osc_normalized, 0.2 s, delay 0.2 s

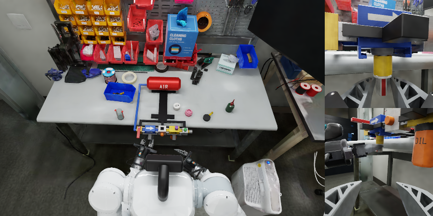R 297 -54 -76, 56 83 0, 83 -56 0, 45. L 396 90 -36, 95 -27 16, -28 -96 2, 18. Camera -143 2 1061, 56 2 -83, 5 -100 1

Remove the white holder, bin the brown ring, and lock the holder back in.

[0.000, 0.000, 0.000, 0.000, 0.000, 0.000, -0.20, 0.002, -0.002, -0.004, -0.004, -0.001, -0.228, 1.00]
